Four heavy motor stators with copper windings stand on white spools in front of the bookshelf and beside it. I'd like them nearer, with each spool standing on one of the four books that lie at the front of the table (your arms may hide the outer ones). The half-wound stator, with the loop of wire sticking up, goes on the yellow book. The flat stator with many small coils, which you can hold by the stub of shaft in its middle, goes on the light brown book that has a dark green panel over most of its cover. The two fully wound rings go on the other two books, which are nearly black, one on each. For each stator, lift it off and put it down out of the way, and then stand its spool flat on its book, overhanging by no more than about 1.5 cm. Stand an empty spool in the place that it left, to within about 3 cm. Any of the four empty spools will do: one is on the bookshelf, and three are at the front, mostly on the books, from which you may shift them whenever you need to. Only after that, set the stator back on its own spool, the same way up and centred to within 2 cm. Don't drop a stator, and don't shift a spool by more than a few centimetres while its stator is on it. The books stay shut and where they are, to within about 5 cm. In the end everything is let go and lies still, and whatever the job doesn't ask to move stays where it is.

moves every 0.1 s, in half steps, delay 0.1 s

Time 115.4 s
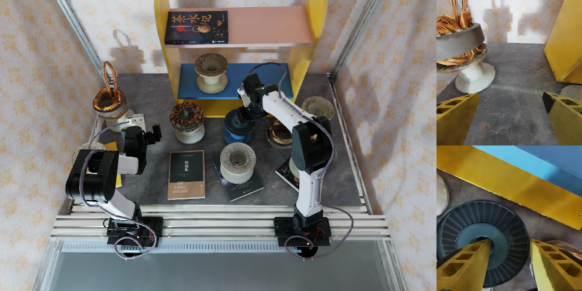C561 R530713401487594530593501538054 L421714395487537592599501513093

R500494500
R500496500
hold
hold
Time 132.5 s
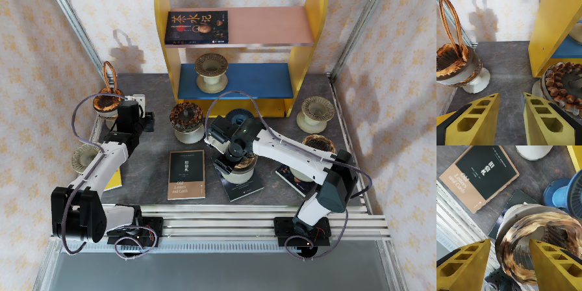C561 R508697344485597517559495581056 L432687391501560580600502498030

R506520475478498490500 L560500480455524502500
R508480475483498494500 L568520479449528506500
R509438480489500496500 L585518491447532507500
R513410481492500499500 L590514497451534509500
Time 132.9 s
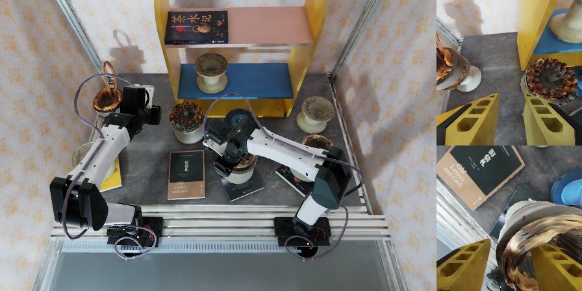C561 R508698342487599511559498581056 L443683393509573568599500486030

R515424480492500497500 L565518488459526509500
R524434474492500497500 L563528488459526509500
R529434472496500501500 L566532491458526511500
R524432474499500504500 L566528497463526511500
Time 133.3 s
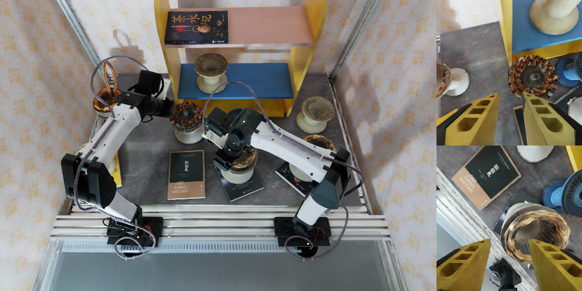C561 R508687342486598512559498581056 L454684397514583554597500475030

R531432483501504509500 L570540500465526511500
R539428490502508511500 L566548499465524511500
R537440491503506510500 L546540495471518509500
R549444506503514510500 L525532483477514507500
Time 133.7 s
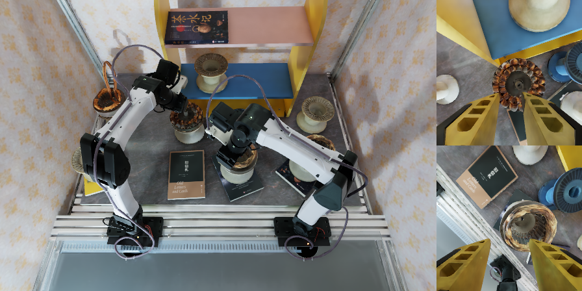C561 R511680343483597515561499579056 L465688401516589543594500465030

R561450519503522510500 L505520472484508505500
R564454522503524510500 L501508477488506504500
R568452525506526513500 L501506484490506503500
R568452525508526513500 L503506484490506503500
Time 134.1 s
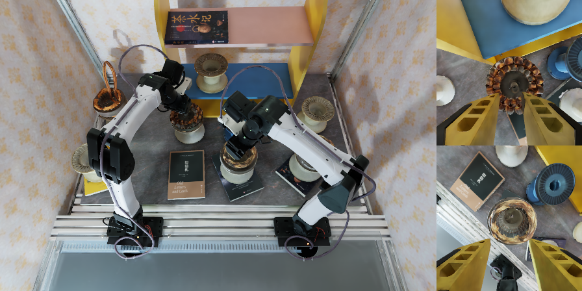C561 R520676349482597519571499571056 L465690400516591539593499464030

R566456524508526513500 L505506487493506502500
R565460526509526511500 L503508491493504502500
R558466522509524511500 L503510492495504503500
R554470521508522509500 L503506499
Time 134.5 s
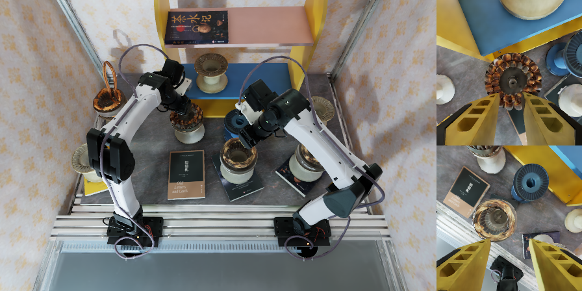C561 R531672356483595527581499558056 L465690398516592536592499462030

R542474514508518509500
R530476510506514508500
R525478508506512508500
R522476510508510509500
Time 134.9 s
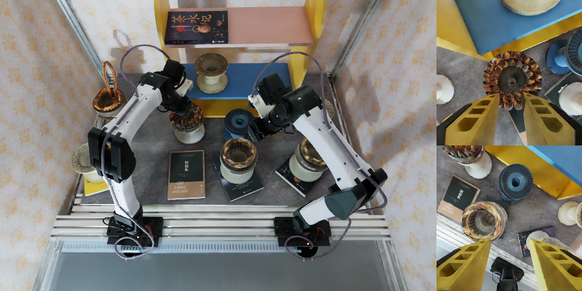C561 R537671360485594529587499550056 L465690398516592535592499461030

R518476508508508509500
R513474506508506509500
R509474505509506510500
R509472505509506510500
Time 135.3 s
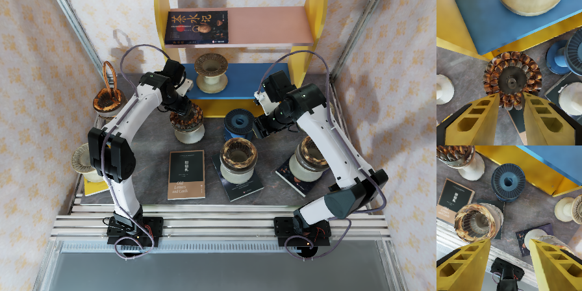C561 R541671361486594530589499545056 L465690398516592535592499461030

R508472507509506510500
R507472504509504510500
R501472503509502510500
R497472501509500510500
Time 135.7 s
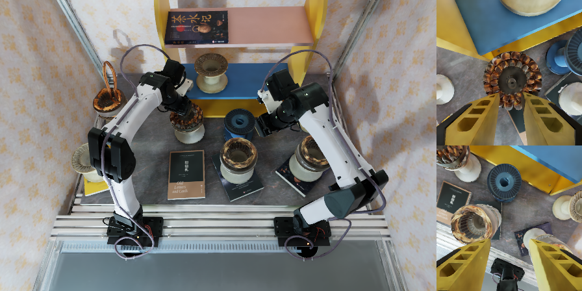C561 R543671363487594531591499542056 L465690398516592535592499461030

R494472500509500510500
R494472498509500510500
R494472498510500508500
R494472498510498508500
R494474498510500508500
R494480500508500507500
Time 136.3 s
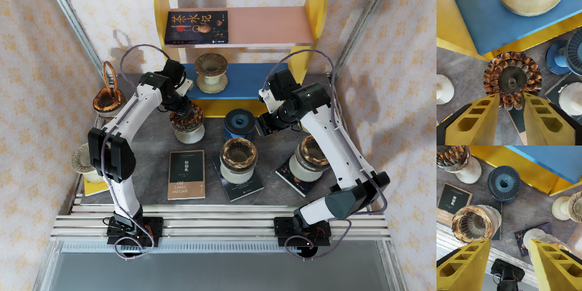C561 R543669362485593533591499542056 L465690398516592535592499461030

R495486503505500504500
R495494503
R497498503
R497504501
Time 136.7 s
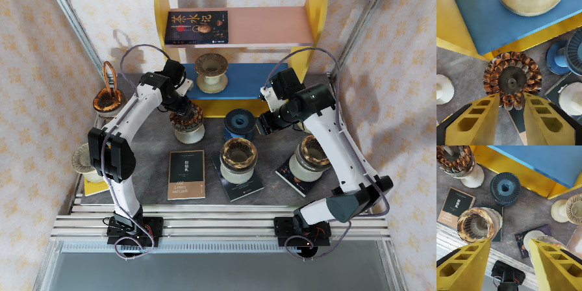C561 R542667362483592536590500543056 L465690398516592535592499461030

R499504502
R499504502
R499504502
R499504502
R499504502
R499504502
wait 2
R501504503 L504514506
L509524511
L511532517
L509530511
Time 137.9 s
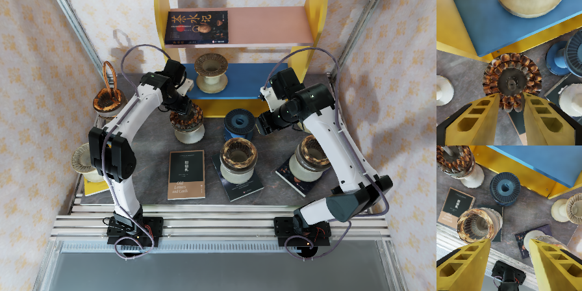C561 R542667363484592535591500542056 L466691399516592536592499461030

L506528508
L503526505
L501530504
L499536502
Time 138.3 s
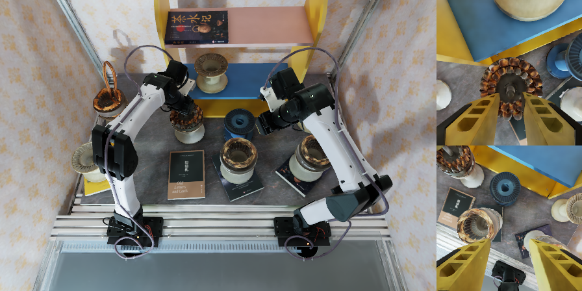C561 R542667363484592535591500542056 L468693401517591537592499460030

L499540502
L498542499
L498538499
L497532495
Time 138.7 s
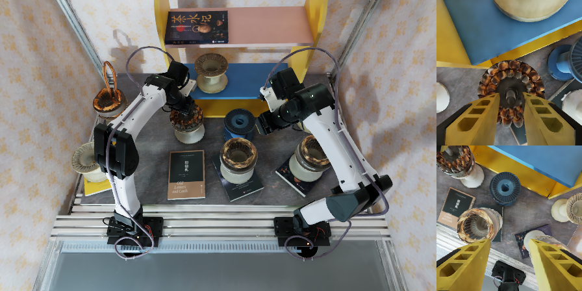C561 R542667363484592535591500542056 L468695403517591537592499460030

L496526494
L494524492
L494526492
L494526492
